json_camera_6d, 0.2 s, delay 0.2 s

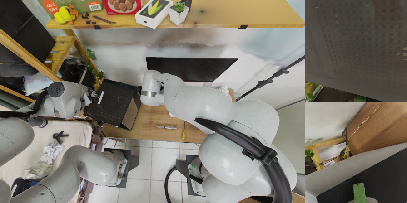R -105 -69 839, -60 -15 79, 53 66 53, 0. L -424 -61 810, -4 -3 100, -26 97 2, 0. Camera 971, -4 -43 -90
{"right": {"position": [-0.105, -0.069, 0.839], "rotation": [0.601, -0.734, 0.316, 0.528, 0.662, 0.532], "gripper": 0.000}, "left": {"position": [-0.424, -0.061, 0.810], "rotation": [0.966, 0.255, 0.048, -0.256, 0.967, 0.020], "gripper": 0.000}}

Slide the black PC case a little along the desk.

{"right": {"position": [-0.105, -0.069, 0.839], "rotation": [0.601, -0.734, 0.316, 0.529, 0.662, 0.531], "gripper": 0.000}, "left": {"position": [-0.423, -0.061, 0.810], "rotation": [0.967, 0.252, 0.044, -0.253, 0.967, 0.017], "gripper": 0.000}}
